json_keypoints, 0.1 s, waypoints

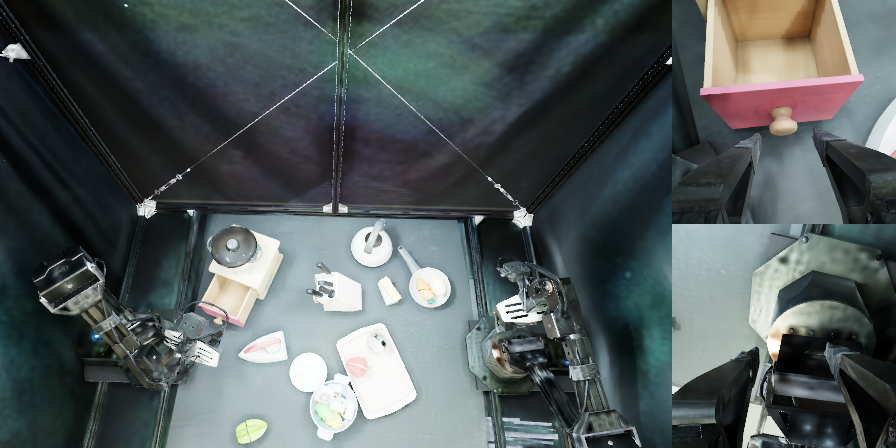R 42 -432 171, -13 11 -99, 21 -97 -14, 50. L 46 314 71, 71 -31 -63, -38 -92 3, 40. Camera -211 10 1227, 44 -1 -90, 2 -100 2
{"right": {"points": [56.9, -445.1, 289.2, 34.5, -397.7, 175.8, 49.3, -465.4, 166.1]}, "left": {"points": [-40.1, 351.0, 146.3, 34.2, 286.0, 71.9, 56.9, 341.2, 70.3]}}

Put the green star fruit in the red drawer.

{"right": {"points": [57.2, -445.0, 289.7, 35.5, -397.7, 176.3, 49.4, -464.7, 166.7]}, "left": {"points": [-124.7, 341.5, 165.5, -89.6, 252.4, 83.0, -34.3, 309.1, 83.2]}}
